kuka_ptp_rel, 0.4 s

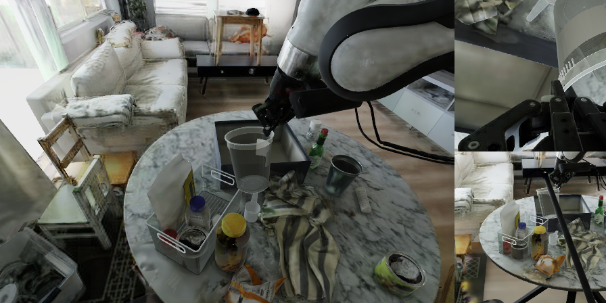R joints -5 4 11 -116 -8 137 26, 639 52 296, 27 -5 -96, 26 97 2, 5. Camera 370 431 585, 58 -53 -62, -65 -76 5

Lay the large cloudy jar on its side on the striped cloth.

PTP_REL {A1 -3.36, A2 5.78, A3 -3.26, A4 7.44, A5 0.58, A6 -20.49, A7 -25.02}
GRIP(0.2)
